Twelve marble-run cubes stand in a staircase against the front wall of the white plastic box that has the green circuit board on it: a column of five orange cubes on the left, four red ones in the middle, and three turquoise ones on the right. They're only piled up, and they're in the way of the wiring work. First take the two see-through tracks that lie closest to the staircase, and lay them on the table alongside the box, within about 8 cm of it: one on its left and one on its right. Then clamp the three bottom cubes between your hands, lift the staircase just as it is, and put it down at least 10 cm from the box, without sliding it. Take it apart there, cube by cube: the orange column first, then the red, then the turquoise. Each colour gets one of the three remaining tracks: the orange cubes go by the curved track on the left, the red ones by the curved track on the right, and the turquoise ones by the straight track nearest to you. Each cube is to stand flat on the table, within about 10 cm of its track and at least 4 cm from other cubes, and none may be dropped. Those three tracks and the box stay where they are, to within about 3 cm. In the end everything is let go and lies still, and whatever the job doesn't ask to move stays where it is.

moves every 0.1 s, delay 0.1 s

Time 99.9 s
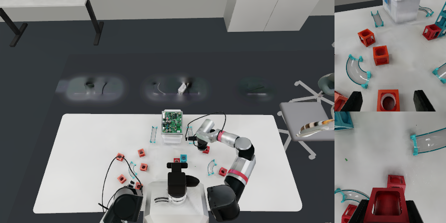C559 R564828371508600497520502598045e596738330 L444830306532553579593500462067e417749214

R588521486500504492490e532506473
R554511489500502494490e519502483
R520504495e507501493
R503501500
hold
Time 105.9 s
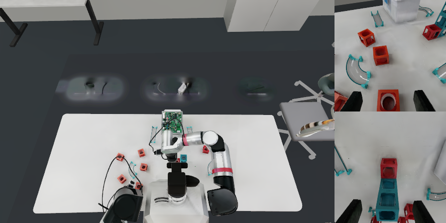C559 R508818350518598500504499600067e555732340 L444830306532553579593500462067e417749214

hold
R500505500
R501511500
R501514500
R501514500e494499499
R501514500e494498499
R502513501
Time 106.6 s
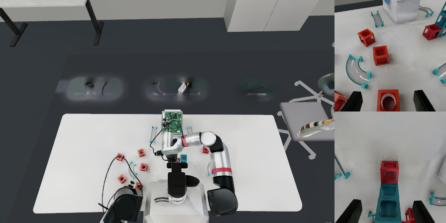C559 R508823349517598499504500600067e554733340 L444830306532553579593500462067e417749214

R502513500
R502514500
R501514500
R501514500
R501514500
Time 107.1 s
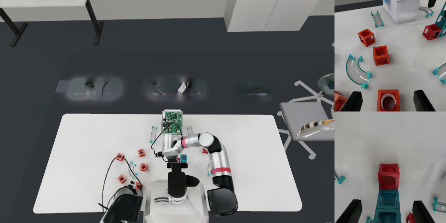C559 R509830349518598500504500600067e553736340 L444830306532553579593500462067e417749214

R501514500
R501514500
R501514500
R502514500
R502514500e503517497
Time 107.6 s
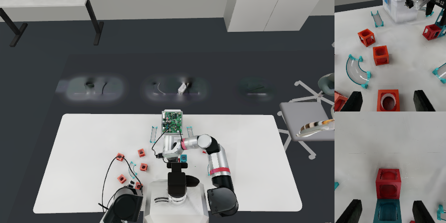C559 R509837349518598500504500600067e552741339 L444830306532553579593500462067e417749214

R501514500e503518497
R500514498
R500514500
R501514500
R502514500
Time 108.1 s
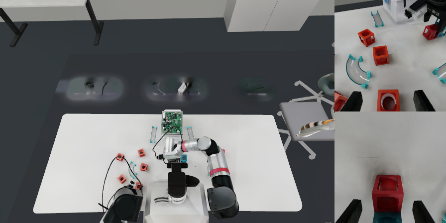C559 R510844349518598500504500600067e552748338 L444830306532553579593500462067e417749214

R502514500
R501514500e501516495
R501513499e502516495
R500512498499501500491
R500510500500501500491
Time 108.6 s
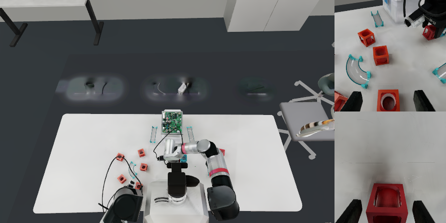C559 R511850349518598500504500600065e552754336 L444830306532553579593500462067e417749214

R499505500500500501469
R500502500500500500473
R500501500500500500486
R500500500500500500488
R494499500500500500488
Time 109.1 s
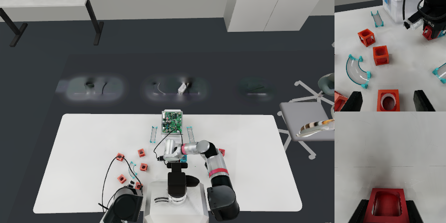C559 R511852349517598499505500600045e551755335 L444830306532553579593500462067e417749214

R488497500500500500488
R489492499
R494488499
R497488496
R498489493
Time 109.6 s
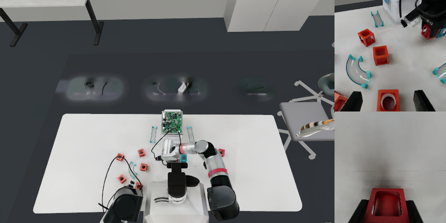C559 R507849349518598499505500600045e549754335 L444830306532553579593500462067e417749214

R499490491
R499491491
R499492490
R499492490
R499492490
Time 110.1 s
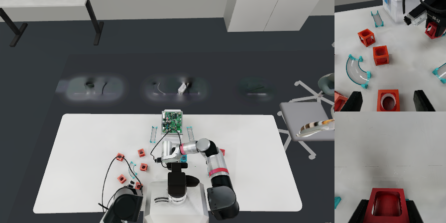C559 R507845344517598499505500600045e551751337 L444830306532553579593500462067e417749214

R499492490
R499492490
R499492490
R499492490
R500492490
